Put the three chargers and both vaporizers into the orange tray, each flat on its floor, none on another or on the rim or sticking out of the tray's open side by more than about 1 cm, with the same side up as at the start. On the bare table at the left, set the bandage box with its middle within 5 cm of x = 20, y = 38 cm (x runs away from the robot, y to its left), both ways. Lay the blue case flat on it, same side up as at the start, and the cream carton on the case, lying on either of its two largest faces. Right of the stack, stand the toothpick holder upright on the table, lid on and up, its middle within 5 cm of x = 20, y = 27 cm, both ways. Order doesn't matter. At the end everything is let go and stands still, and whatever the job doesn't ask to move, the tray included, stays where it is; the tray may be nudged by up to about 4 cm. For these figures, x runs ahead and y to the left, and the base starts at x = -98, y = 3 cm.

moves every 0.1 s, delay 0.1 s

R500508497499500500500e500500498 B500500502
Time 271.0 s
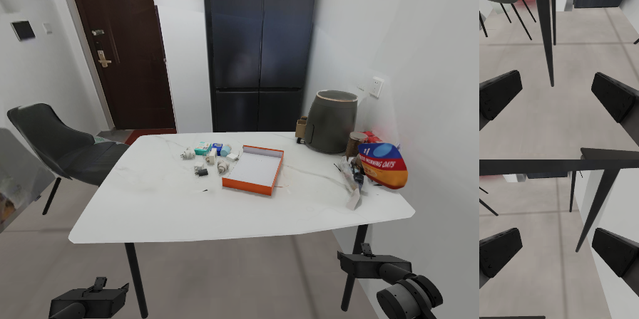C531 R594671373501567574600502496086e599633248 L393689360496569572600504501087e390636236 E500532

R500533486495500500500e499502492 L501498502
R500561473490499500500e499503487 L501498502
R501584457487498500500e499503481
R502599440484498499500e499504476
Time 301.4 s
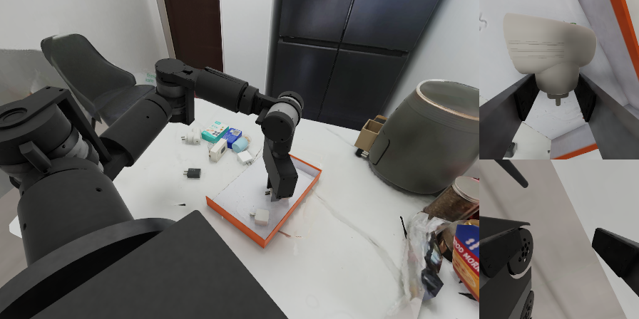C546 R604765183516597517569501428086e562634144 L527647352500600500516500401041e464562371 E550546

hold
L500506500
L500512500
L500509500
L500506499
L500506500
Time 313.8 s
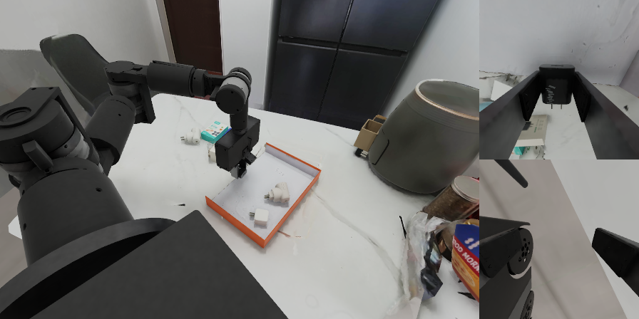C546 R604765183516597517569501428086e562634144 L502643369500600499444499417036e436564374 E550546

L543518489500495500490e545495498
L521508495e523497498
L504501499
hold
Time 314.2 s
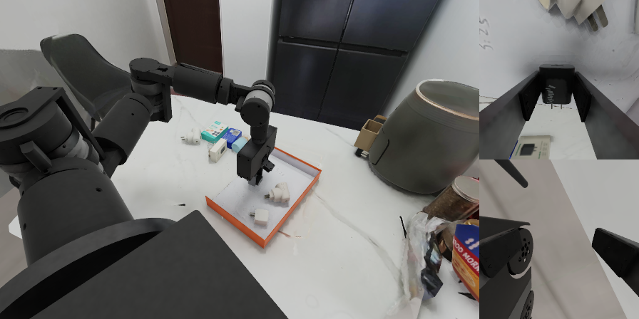C546 R604765183516597517569501428086e562634144 L514648367500600499449499414036e448563374 E550546

hold
hold
L500505500
L500510500
L500510500
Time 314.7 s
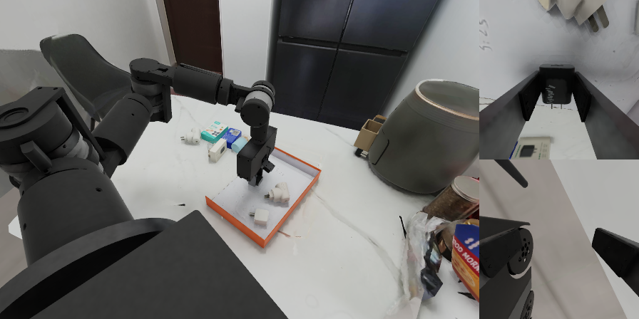C546 R604765183516597517569501428086e562634144 L514649366500600499449499414036e448563374 E550546

L500508500
L500506500
L500503500500500500516
L500501500500500500516
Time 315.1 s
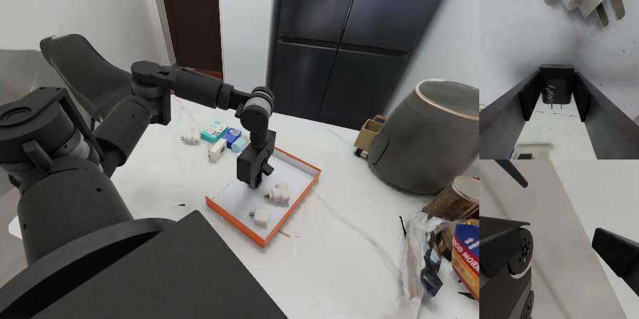C546 R604765183516597517569501428086e562634144 L514652367500600499449499414040e448565374 E550546

L500500500500500500506
hold
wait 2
L500491500
L500483500
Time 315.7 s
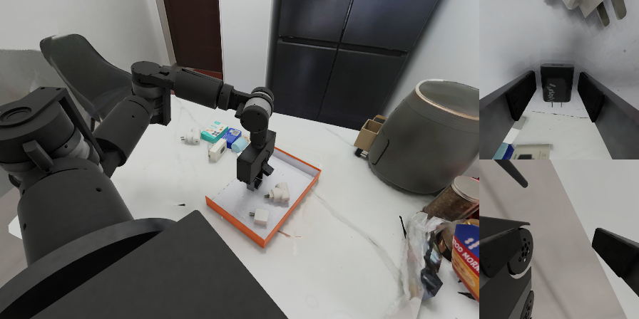C546 R604765183516597517569501428086e562634144 L514653367500600499449499414051e448565374 E550546

L501481500501500500535
L500482500500500500535
L500490500500500500511
L500498500
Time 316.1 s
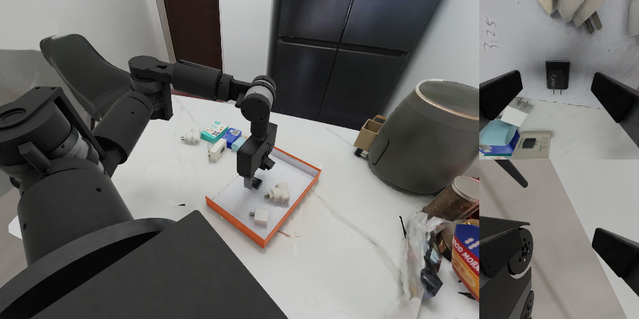C546 R604765183516597517569501428086e562634144 L514645367500600500449500414086e448562374 E550546

L500500500
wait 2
L500499504e499500500
L500499513500501500500e500499500
L500500524500502501500e501498500
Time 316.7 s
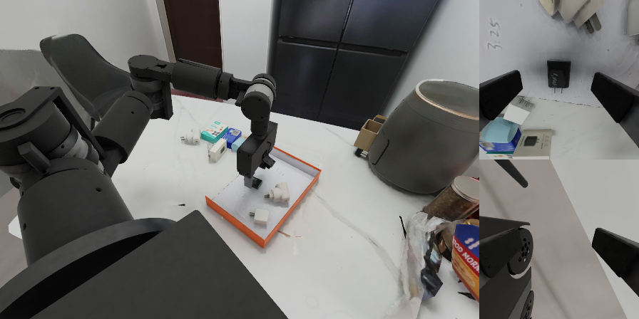C546 R604765183516597517569501428086e562634144 L514645368500600500448500414086e448561374 E550546

L499499533500502501500e502498500
L497498540500502501500e501498500
L494497545499503501500e501498500
L491496547499503500500e501497500
